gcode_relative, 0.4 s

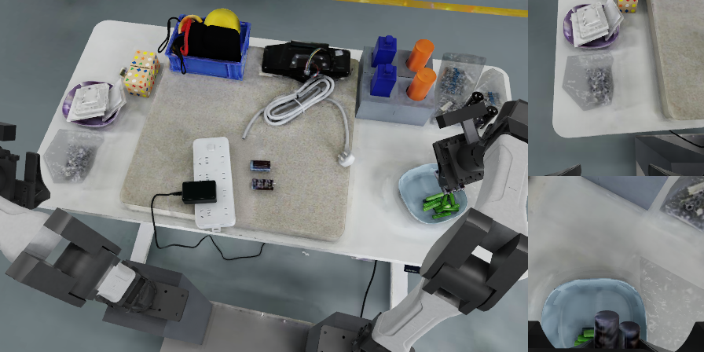R 388 -368 75, 33 16 -93, 53 -85 4, 47. L 115 467 173, 56 -1 -83, 1 -100 1, 73. Camera -59 -45 873, 41 10 -91, 23 -97 0

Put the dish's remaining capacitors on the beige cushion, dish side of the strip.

T1 G91 G1 X-35.3 Y-9.7 Z23.2 A1.5 B1.3 C-1.6 S0.8
